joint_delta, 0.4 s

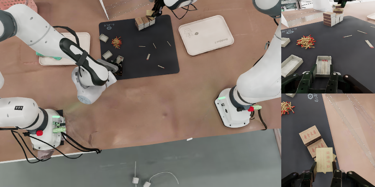R joints 0 35 32 -111 1 154 -56, 573 -147 88, 7 37 -93, 99 -17 0, 37. L joints -4 42 -52 -150 151 109 -147, 307 99 17, 74 -45 -50, -52 -85 0, 32. Camera -163 3 1040, 25 -2 -97, -11 -99 -1

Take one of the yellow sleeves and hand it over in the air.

R512497565498483440403499 L518473474478482509495518
